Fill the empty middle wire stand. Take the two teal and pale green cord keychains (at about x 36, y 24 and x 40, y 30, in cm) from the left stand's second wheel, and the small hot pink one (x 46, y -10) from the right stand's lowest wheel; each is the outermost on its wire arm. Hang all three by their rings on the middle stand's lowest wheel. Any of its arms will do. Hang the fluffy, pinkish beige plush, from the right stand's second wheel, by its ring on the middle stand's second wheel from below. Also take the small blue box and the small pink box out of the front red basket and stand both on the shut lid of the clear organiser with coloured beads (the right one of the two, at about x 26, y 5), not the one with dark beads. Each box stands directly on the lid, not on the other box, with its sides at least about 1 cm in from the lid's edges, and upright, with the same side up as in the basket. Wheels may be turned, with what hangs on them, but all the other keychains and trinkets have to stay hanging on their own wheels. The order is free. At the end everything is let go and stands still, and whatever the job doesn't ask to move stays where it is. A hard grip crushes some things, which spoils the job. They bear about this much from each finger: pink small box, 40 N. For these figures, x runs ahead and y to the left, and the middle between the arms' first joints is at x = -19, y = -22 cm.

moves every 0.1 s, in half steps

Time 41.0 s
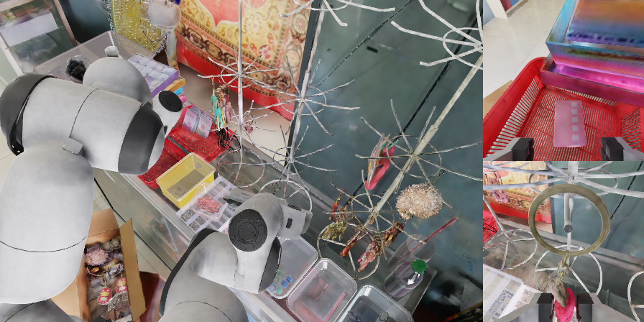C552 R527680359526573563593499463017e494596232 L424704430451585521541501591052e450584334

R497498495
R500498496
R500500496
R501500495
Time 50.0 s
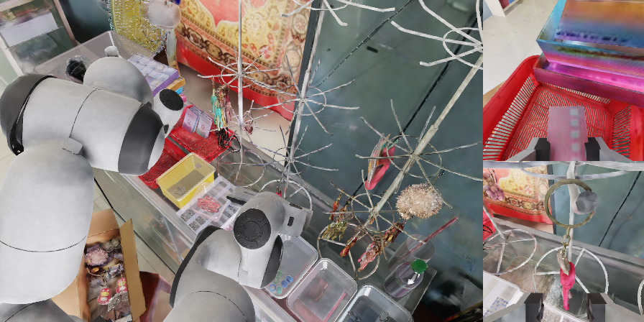C552 R528685362525572565593500463033e496600235 L427702431453585522542499591023e449583333

R487474417505502497500 L515414470498508504500
R495466411507504496500 L508420458498514504500
R502456404509506495500 L507426448498520504500
R506448399512506493500 L508428438499526503500
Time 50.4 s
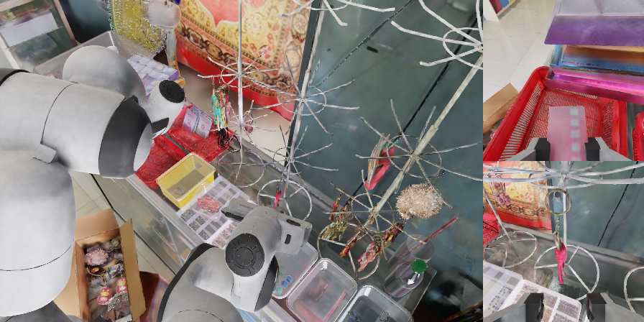C552 R526680352528567569593500462033e494593229 L430691427454585525549500587023e448574325

R512442394510506494500 L520442423499530503500
R517440393509508495500 L530458416501534502500
R520440396507508496500 L537472409500536500500
R532436403502510499500 L541480407502534499500
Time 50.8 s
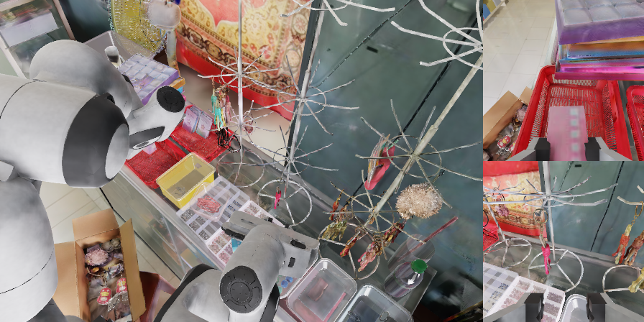C552 R529673339533562571591499459033e492585221 L435685416457585532563503577023e444566315

R541434411497510502500 L543484406502534496500
R547432417493510504500 L542484409502532496500
R554432425488510507500 L543482410504532495500
R557436430484510512500 L541482411504532495500
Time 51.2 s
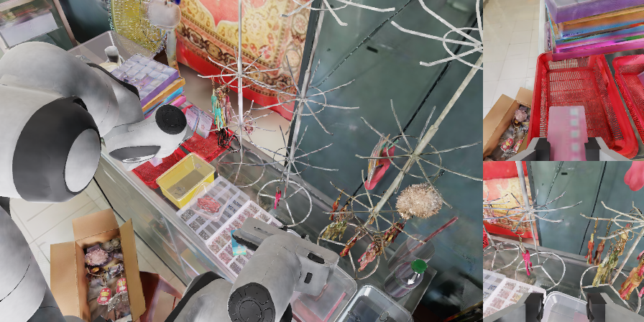C552 R536663329537562569589498454033e491578212 L442684403464585539577503564023e439561307

R557436435481510515500 L542482413504530495500
R537456453485506513500 L528484437504520495500
R536456454485506513500 L528484437502520496500
R537454453485508513500 L530484436502524496500
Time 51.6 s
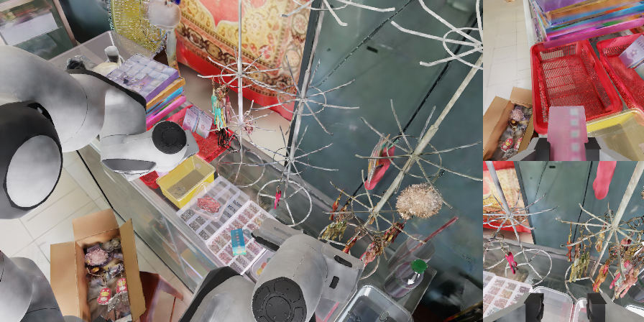C552 R544656322537569562587499451033e492572203 L448682393471585544585503552023e433557300

R547444450485510513500 L534484427502528496500
R532454463488506511500 L525486444502518496500
R535450464489506509500 L528484440504520495500
R539448464487506510500 L533484437505522497500
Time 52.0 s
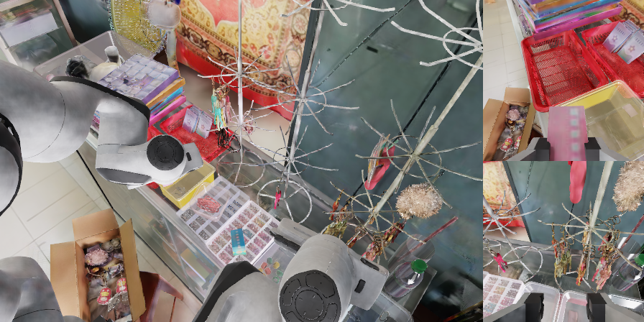C552 R551650317535574557585500447033e491569196 L453681383478586547592502540023e426555295

R549436458486506508500 L541484428506528499500
R538446469490504506500 L532486444504520500500
R540444470491502505500e509482460 L538486446504518500500
R542440469491500505500 L546486448504520500500
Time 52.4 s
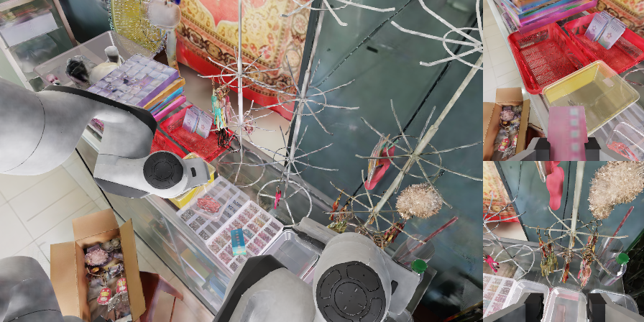C552 R559643312534578552584500445033e493567192 L460680374485586549596501528023e421554290

R551432464491500505500 L556486442505526501500
R537444472493498504500 L542488457505520501500
R542442476495496503500 L548490463505518501500
R543440478496492505500 L555492468505518501500
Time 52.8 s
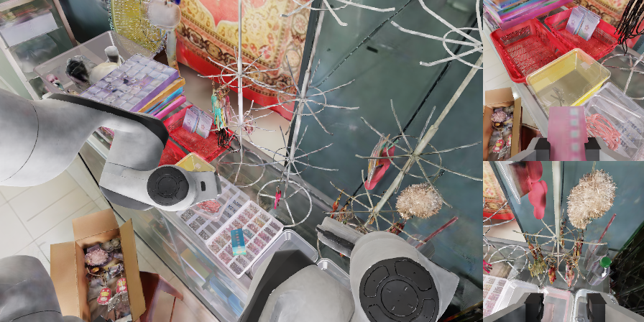C552 R566636308533580550584499446033e494565188 L468679366492586550599500516023e419554287

R550430475496490505500 L570492466505520501500
R538442482498490504500 L556494477506514503500
R541440488500486504500 L563498484504512502500
R543434494502482503500 L569500492504508502500
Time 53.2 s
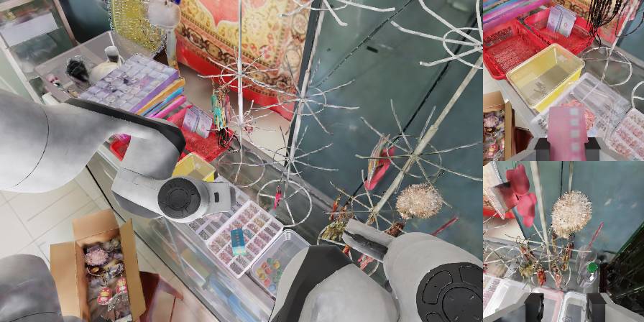C552 R574629304531581550587498450033e497563185 L478679360497586552600500506023e420553286

R553424495502478503500 L585504495504508502500
R539436500503482505500 L568504505504506502500
R544434504503480505500 L575510510505506504500
R548432507505478504500e546480492 L581514513503506505500
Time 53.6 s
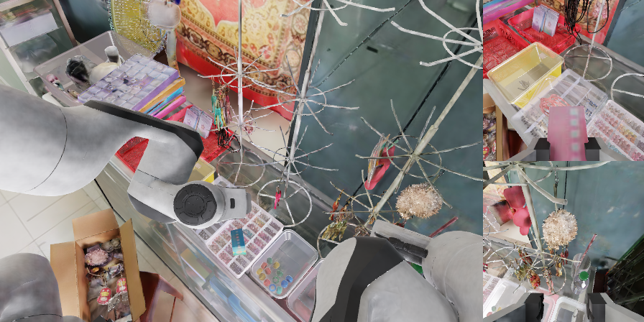C552 R582622302527580553591498458033e503560183 L488678358501585552600499501023e424553287

R555422507505474504500e547480494 L596516514502506503500
R542432508505480504500 L578516515502506503500
R546430520507482505500 L581526516502506503500
R553430532509480504500 L583534516502506503500
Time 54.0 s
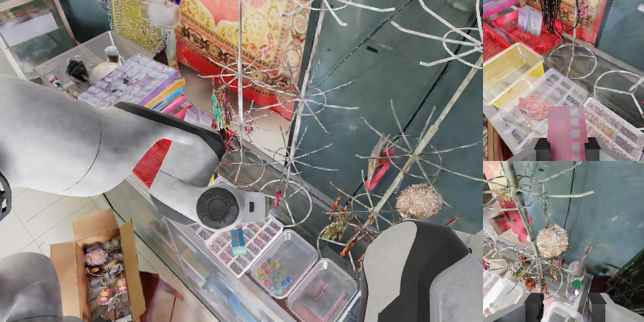C552 R590615302522579557594497467033e508558183 L498679357502585552600500496023e432554289

R556430537509480504500 L587538514501506502500
R559434542509482504500 L581560513
R556440544507484505500 L568578514503504501500
R540452537505488504500 L548572516
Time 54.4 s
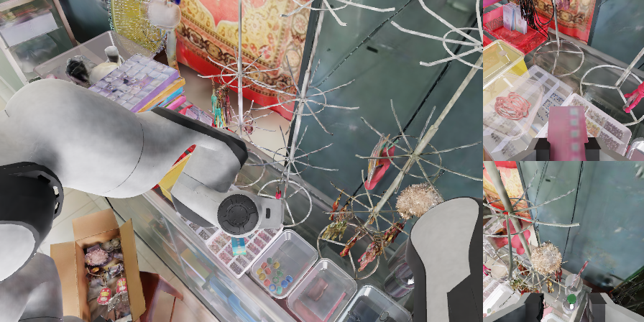C552 R597609306518577561597498474033e516556185 L507684356503585552600501492023e442557292

R525462527503492505500 L536576518
R513470518 L530570520
R506472510 L527564519
R504474507 L524550518
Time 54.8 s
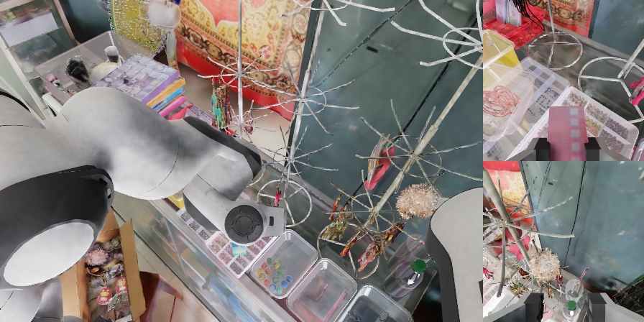C552 R599608309515577562597500476033e521555186 L509692356502585553600502492023e451560295

R503474505 L523546516
R505476504 L522542517
R505484501 L521540516
R503492501 L518538515
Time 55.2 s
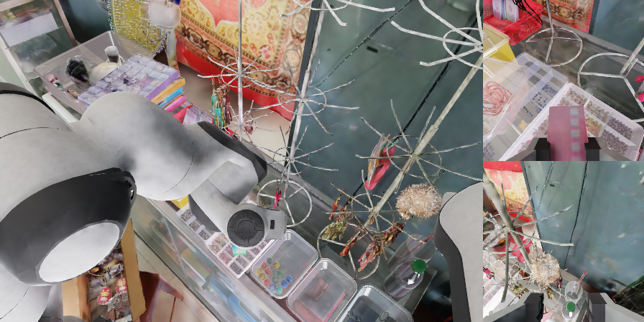C552 R600604309515577562597499477033e521555186 L509696356502585553600502492023e455562296

L518536515
R496502500 L518534515
R496504500 L517534513
R496502500 L517532513
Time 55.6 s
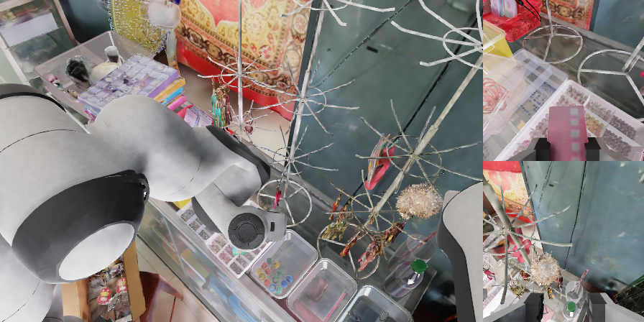C552 R600604309514577562597501477033e522555186 L510699356502585553600502492023e457564297

L517528513
L515522514
L515518514
L514516513
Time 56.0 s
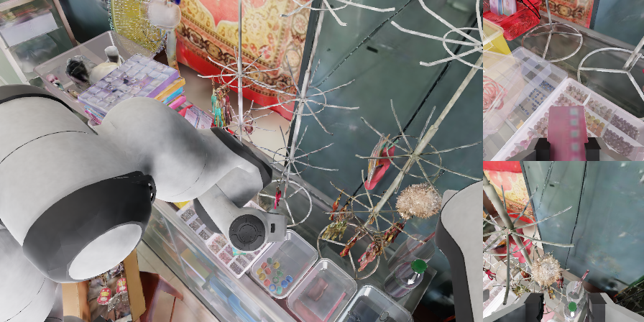C552 R600604309514577562597501477033e522555186 L510700357502585553600502492023e459565298

L514516513
L511514512
L508512509
L504508507
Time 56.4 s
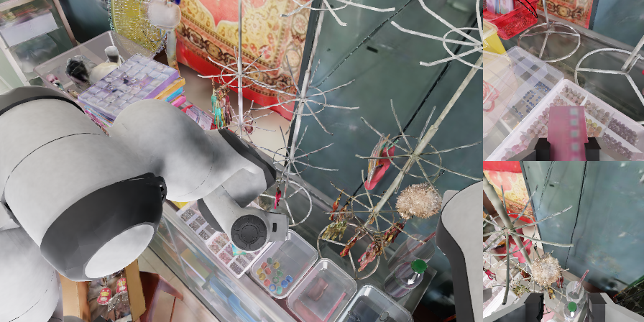C552 R600604309514577562597501477033e522555185 L512702358503584554600501493023e461566299

L502502503
hold
L496500498
L496500498
L495500499
R500500500501500497495 L495500499498498501526
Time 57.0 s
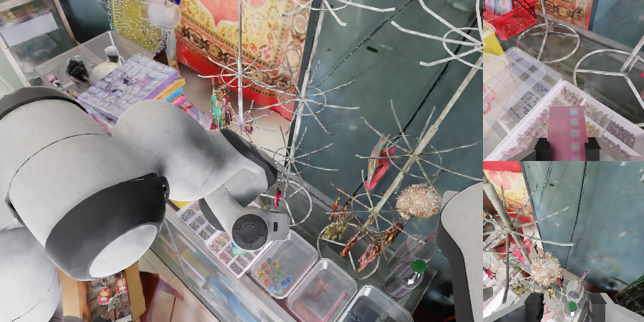C552 R600605309514577562597501477033e522555185 L512702358503584554600501493028e462566299

R500500500501500497495 L495500499498498501526
R500500500501500497494 L496500498498500501516
R502498499501500497494 L498498497
R502498499501500497494 L499496498
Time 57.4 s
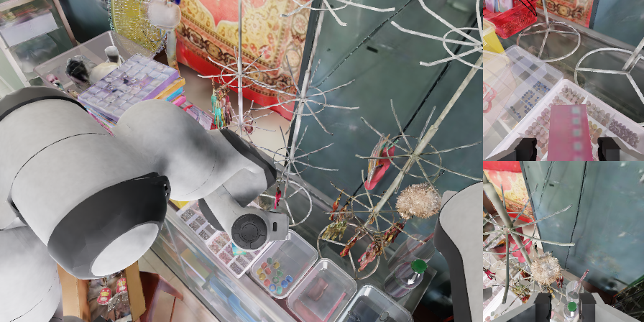C552 R600605309515577562597500477016e522555185 L512702358503585553600501493048e462567299

R500498500499500498494 L499496498
R500500500500500500495 L499496498
R499500498500500500494 L499496498
R499500498500500500495 L499496498
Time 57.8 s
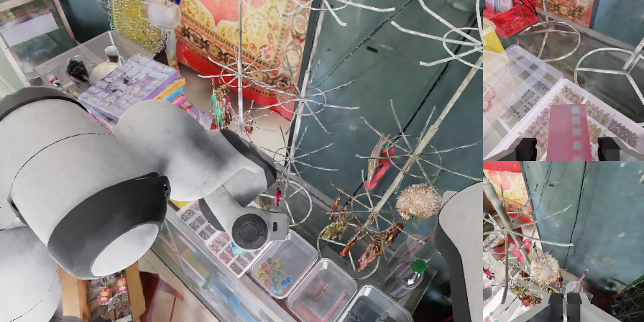C552 R600605309515577562597500477003e522555185 L512702358503585553600501493048e462567299

L497496499
L497496499
L497496499
L497496499
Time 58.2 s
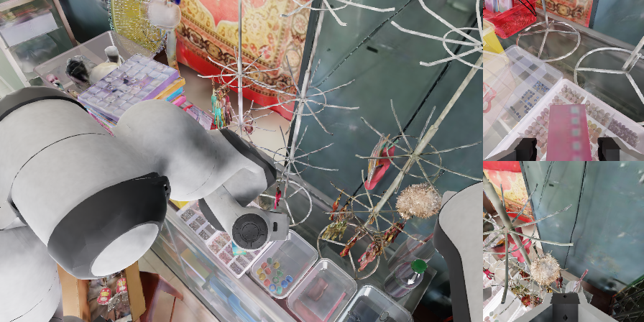C552 R600605309515577562597500477000e522555186 L512702358503585553600501493048e462566299

L497496499
R494508513500500500507 L496476493
R488516528498500501500 L496454489
R483520538 L490426490499508498500
R484524544 L483406494502516499500
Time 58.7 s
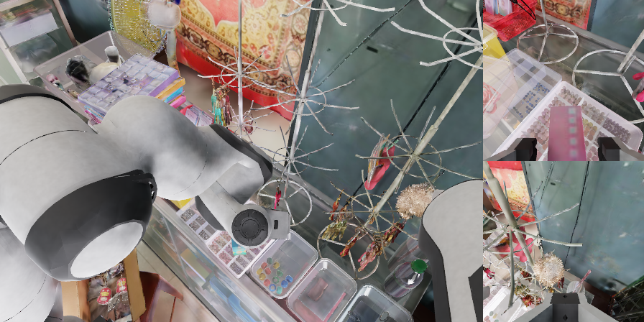C552 R598606311515577562597499477000e521555186 L512699358504585552600501492048e459565298

R492522542498502504500 L476406498502518499500
R496520541 L469402502502520499500
R499516542499502505500 L465402504500522500500
R498512545501502506500 L464402505500524500500
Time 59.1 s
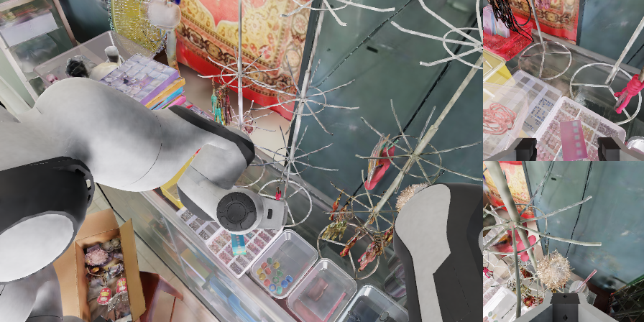C552 R594610315517579560597497477000e524555188 L509684359510585552598501480048e444558294

R490508538501502506500 L464400505499526498500
R483504531501502506500 L464400502499528498500
R476502523501504506500 L463402500499528498500
R471498514503504505500 L465402499498528501500
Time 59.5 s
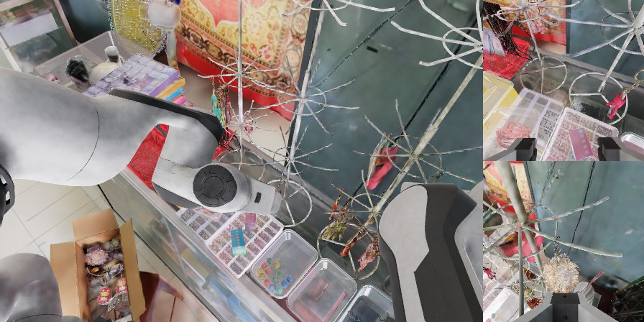C552 R591612318516579559597498477000e525555189 L506669361517585550594501467048e429554288

R469496506503504505500 L465402499498528501500
R465496499502506503500 L466404497498528501500
R460496495502506503500 L463408500500528500500
R458498495502508503500 L463410500500528500500
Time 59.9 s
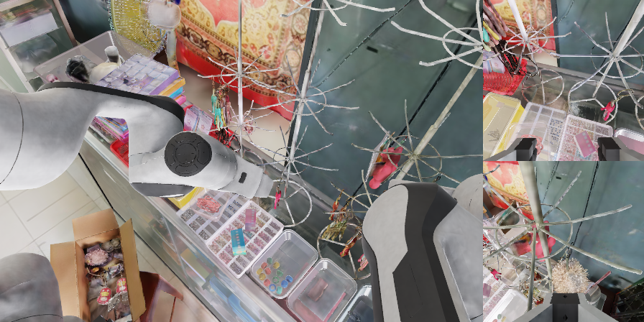C552 R586612319515579560597499476000e523555188 L502654364525585547589500454048e413554282

R457498493501508502500 L463414500500528500500
R458498495501508502500e449510495 L460424514503528498500
R457498497501508502500 L458432527509528495500
R456498500502508503500 L456444535509526492500
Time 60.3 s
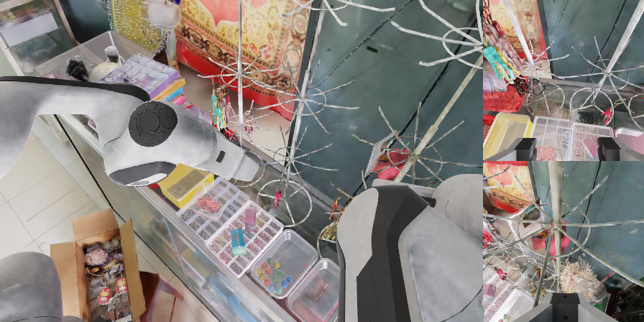C552 R580611318517578560597499475000e517556187 L495641368533582547581501442048e399556279

R456500504502508503500 L455462549513522490500
R456502507502508503500 L459476561514520485500
R458502511500508504500 L463488568516518484500
R458502515500508504500 L464500574518516483500
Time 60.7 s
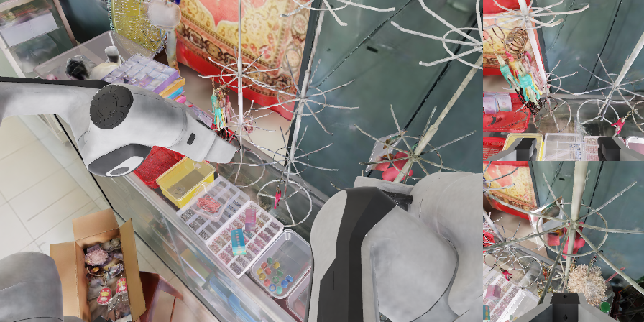C552 R573611319518578560596499473000e512557187 L487635378544575550575500434048e392559280

R458502520502508503500 L465506580520514484500
R463502519501508502500 L473510578520512486500
R463500528501508502500 L479512575519510489500
R463498535501508502500 L487510573517510490500
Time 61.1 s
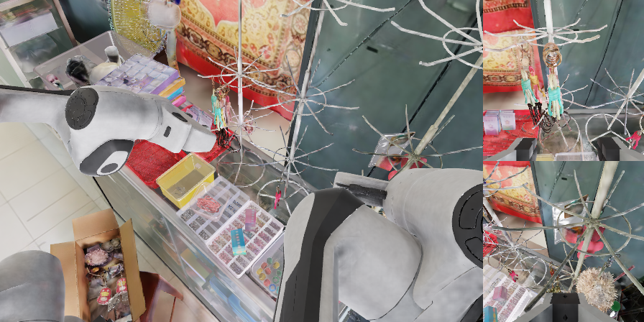C552 R567612322519578560596499471000e509558188 L480635387554564554572498430048e391560286

R464496546501508502500 L498508552511508496500
R466492552501508502500 L507508535507504500500
R470490559501508502500 L514504520
R474490563501508502500 L514504513
